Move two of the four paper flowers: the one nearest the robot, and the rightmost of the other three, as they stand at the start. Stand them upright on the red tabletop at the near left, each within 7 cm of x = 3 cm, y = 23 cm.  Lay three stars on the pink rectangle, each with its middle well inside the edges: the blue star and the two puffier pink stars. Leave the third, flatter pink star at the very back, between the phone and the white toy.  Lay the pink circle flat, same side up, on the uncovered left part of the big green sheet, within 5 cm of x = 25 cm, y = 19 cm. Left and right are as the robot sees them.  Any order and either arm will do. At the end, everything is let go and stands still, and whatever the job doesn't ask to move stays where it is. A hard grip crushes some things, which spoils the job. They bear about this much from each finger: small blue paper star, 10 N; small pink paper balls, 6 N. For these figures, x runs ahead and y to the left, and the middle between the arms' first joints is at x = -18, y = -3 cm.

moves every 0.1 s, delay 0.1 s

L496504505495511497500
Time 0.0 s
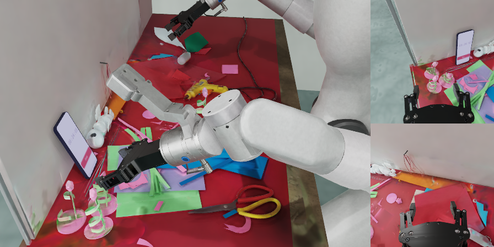C537 R483626532421560484482503598071e603616514 L465622377425558532538499592070e583617371

L493509510491523495500
L490509508488527494469
L490510508488527494469e464467442
L489509509489527494479e460461448
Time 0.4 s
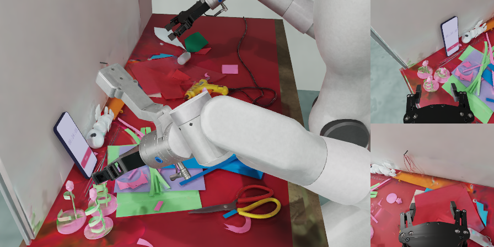C537 R483626532421560484482503598071e603616514 L463626381442567546565505576053e574610357

L490511505487527493495
L489509508488527494500
L488508508488526495500
L488508509489526494500e449446483
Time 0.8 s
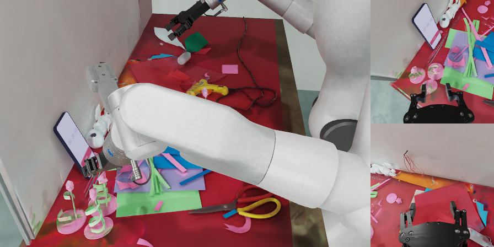C537 R483626532421560484482503598071e603616514 L460631386469579552590507543040e557595343

L488507506488527494500e446437488
L487508501486527494500
L487507503487527494500
L489502500491516497500
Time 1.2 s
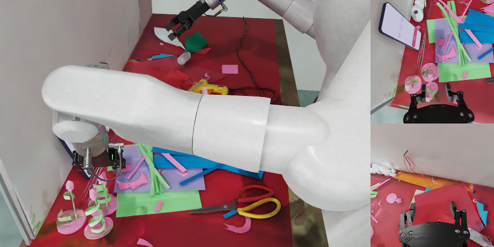C537 R483626532421560484482503598071e603616514 L457636390497588548600501505040e537575340

L492498496495506500500e485480508
L497498497
hold
hold
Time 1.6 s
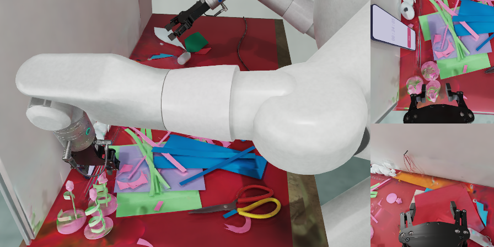C537 R483626532421560484482503598071e603616514 L455636390503590542600500495040e529566344

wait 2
L500509504
L500518509
L502523511
L502522510
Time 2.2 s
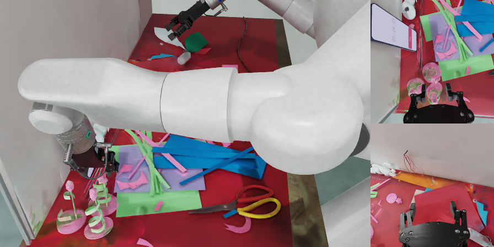C537 R483626532421560484482503598071e603616514 L455639392502590543600500495040e529567345

L502518507e497498504
L503516506e497496502
L500512503
L500512505
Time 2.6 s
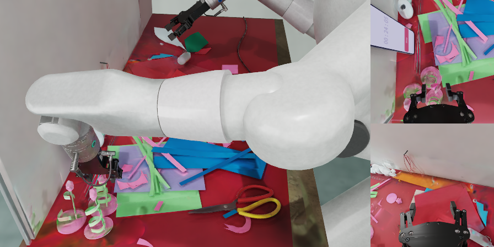C537 R483626532421560484482503598071e603616514 L455646395502590543600500495040e528568347

L501508504500500500470
L502505501500500500470
L502502500500500500480
L502502499499500500495
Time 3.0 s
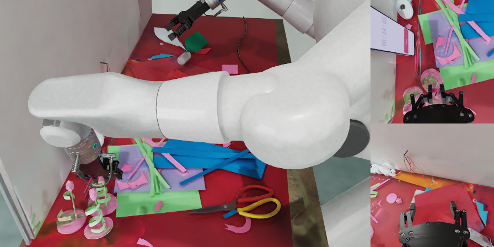C537 R483626532421560484482503598071e603616514 L455648396502590543600500495014e527569349

L501501500
hold
hold
L500493500500500499506
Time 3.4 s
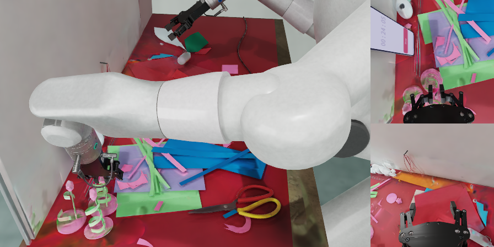C537 R483626532421560484482503598071e603616514 L455648396502591542600500495014e527568348

L500485500
L499478500
L498477500e500483491
L498485501e499486494
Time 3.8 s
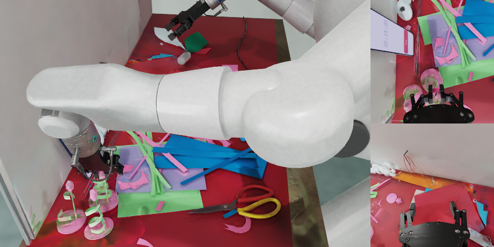C537 R483626532421560484482503598071e603616514 L456643396503591542600499495014e527567347

L498494499
hold
L499498500
L499498500
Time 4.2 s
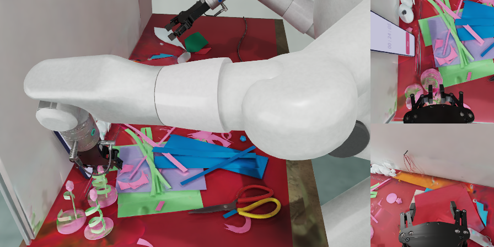C537 R483626532421560484482503598071e603616514 L455641396503591542600499495014e527564346

L499498500
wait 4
L512499499
L524499497
L542501493
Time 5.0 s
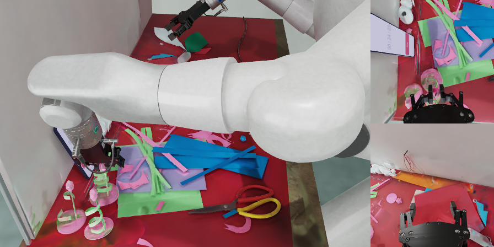C537 R483626532421560484482503598071e603616514 L458640396502591542600500495014e530563343

L553500492
L559500487
L560500485
L561501483
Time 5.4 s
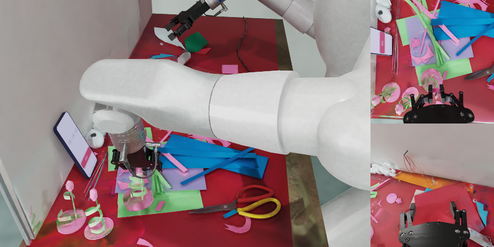C537 R483626532421560484482503598071e603616514 L478640393502591542600500495014e544560329

L561501482
L562502480
L562502480
L562502481
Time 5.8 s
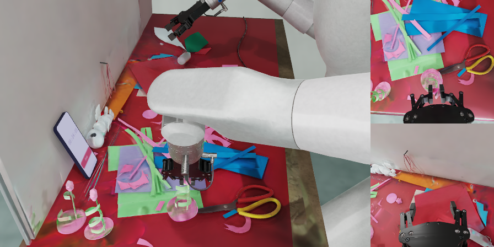C537 R483626532421560484482503598071e603616514 L502639386502591542600501495014e564553318

L561502481
L558503483
L555504485
L550506488
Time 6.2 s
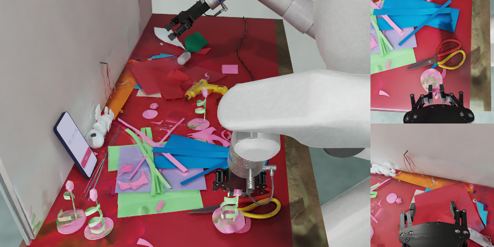C537 R483626532421560484482503598071e603616514 L525640379502590543600501495014e582542315

L548507490
L541506493e519473506
L535505494e513475506
L521504496
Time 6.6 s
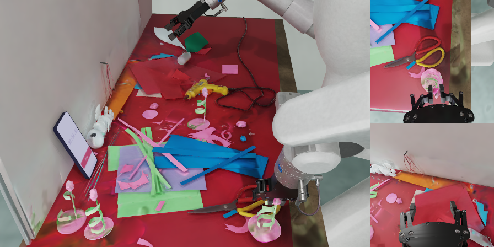C537 R483626532421560484482503598071e603616514 L542642376501590543600501495014e593532317

L509502498
hold
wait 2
L501507500
L501514501
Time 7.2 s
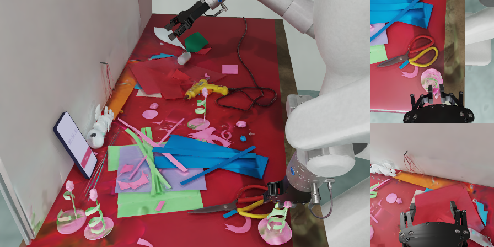C537 R483626532421560484482503598071e603616514 L545643375502591542600500495014e594530317

L501514502
L501511501
L500508500
L501507499
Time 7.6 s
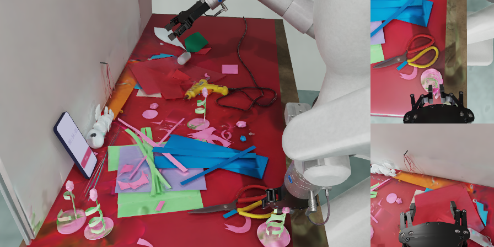C537 R483626532421560484482503598071e603616514 L545647376502591542600500495014e591532317

L501504499500500500526
L501502500500500500526
L500501500500500500518
hold
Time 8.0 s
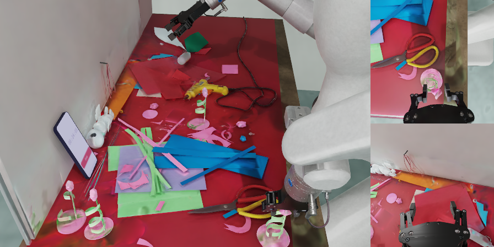C537 R483626532421560484482503598071e603616514 L545649376502591542600500495037e590533316

hold
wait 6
L500488497
L500475495
L491461501500499501500
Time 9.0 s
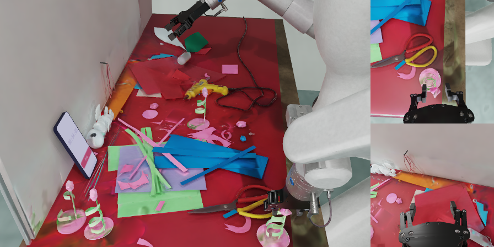C537 R483626532421560484482503598071e603616514 L546646375503591542600499495038e592532317

L485455508499498501500
L472475530499497502500
L462496549499496502500
L461504562501497501500
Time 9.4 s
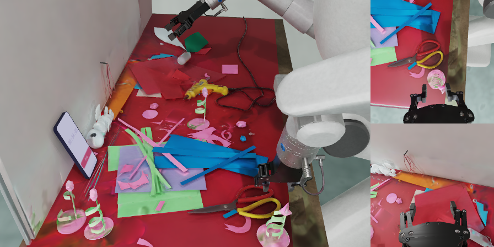C537 R483626532421560484482503598071e603616514 L539635381501592540600498500038e592532318

L462504562501497501500
L461505561500497501515
L461505561500496501515
L461504561500496501510
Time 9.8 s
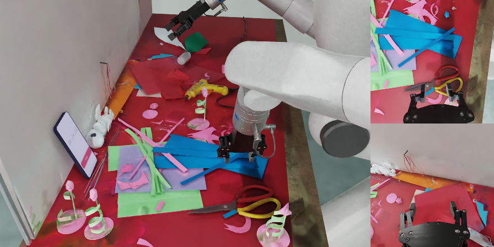C537 R483626532421560484482503598071e603616514 L523638405499592539600498507047e567553318

L462504560500496501500
L461504561500496501500e449546545
L462505561500496501500e454542551
L464506561501496500500
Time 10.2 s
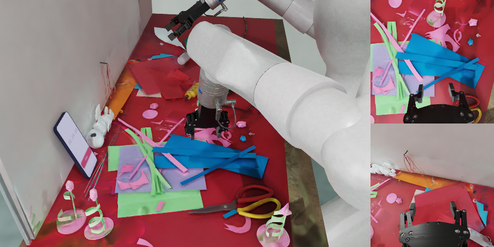C537 R483626532421560484482503598071e603616514 L507641428495593537599500514052e544571333

L464506559500496500500
L462504559500495500500
L462504560500495500500
L462508558499495500500
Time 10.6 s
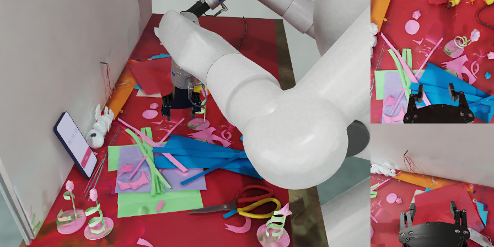C537 R483626532421560484482503598071e603616514 L493644451493593536598499520052e530581356

L462512557499495501500
L467519551499496501500
L471524546499496500500e490494559
L477523534499496500500
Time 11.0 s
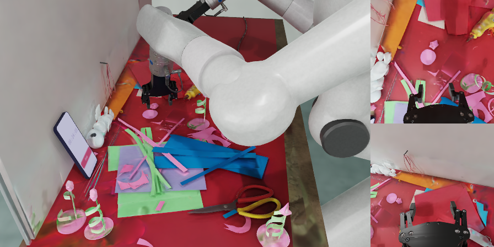C537 R483626532421560484482503598071e603616514 L479651473491593535596499527052e522583381

L481517526499497501500
L490509513
L497501505
L498499499
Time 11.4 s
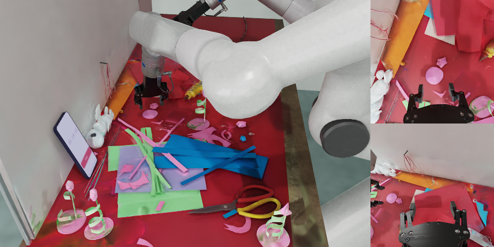C537 R483626532421560484482503598071e603616514 L473657482489594534595500530052e521582394

L498498499
L498498499
hold
hold
hold
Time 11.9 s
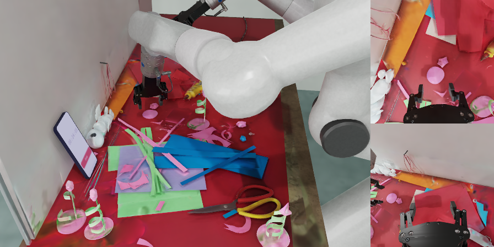C537 R483626532421560484482503598071e603616514 L473657481489594534595500530052e521581395

L499509507
L497519513
L499522514
L500522511
L501517507
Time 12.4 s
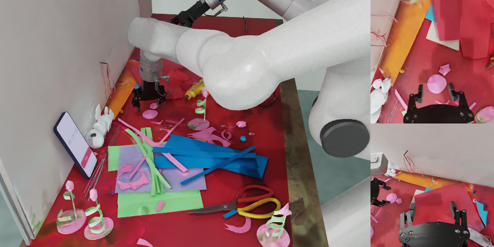C537 R483626532421560484482503598071e603616514 L471663486489593534595501530052e522582401

L502512503
L502509500
L502509500
L502506501
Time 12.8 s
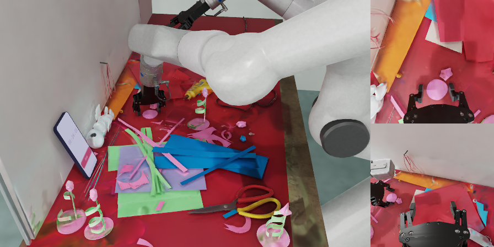C537 R483626532421560484482503598071e603616514 L471667487489593534595501530052e524582405

L502504501
L502502501
L502502500
L502501500
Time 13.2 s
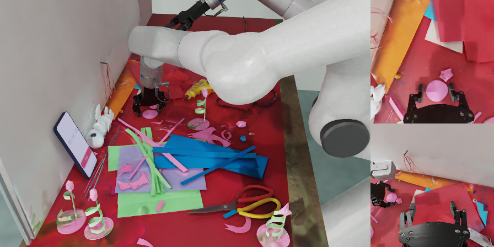C537 R483626532421560484482503598071e603616514 L471668487489594534595501530052e524582406

L502501500
hold
hold
hold
L500501499500500499485
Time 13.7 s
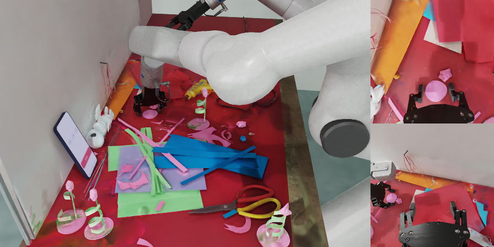C537 R483626532421560484482503598071e603616514 L471668487489594534595500530053e524582406

L500501499500500499485
L501501500500500499489
L502501500500500500495
L502501500500500500495
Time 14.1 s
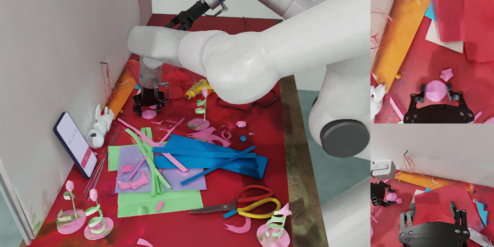C537 R483626532421560484482503598071e603616514 L470668487489593534595500530043e524582406

L502501500500500499495
L502497500500500499505
L502492499
L501486498
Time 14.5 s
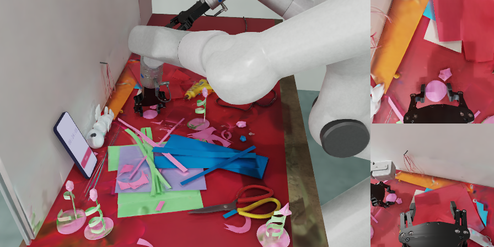C537 R483626532421560484482503598071e603616514 L472668487490594533595499530043e524582405

L498481496
L497477495
L497475494
L497483497
